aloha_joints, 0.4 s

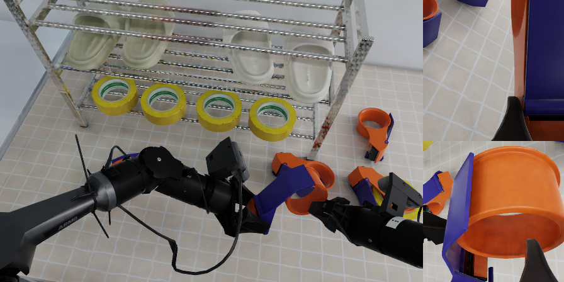R joints 10 63 -50 34 51 8, 254 -156 216, 44 52 -73, -3 -80 -60, 36. L joints -35 90 -61 -68 48 68, 243 -41 189, 1 -84 -54, -87 -28 41, 57. Camera 13 2 768, 54 10 -84, 18 -98 0
[-0.604, 1.574, -1.059, -1.195, 0.844, 1.195, 0.57, 0.173, 1.102, -0.874, 0.587, 0.884, 0.131, 0.37]

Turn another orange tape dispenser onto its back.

[-0.597, 1.558, -1.068, -1.210, 0.851, 1.193, 0.15, 0.219, 1.180, -0.857, 0.618, 0.766, 0.095, 0.31]
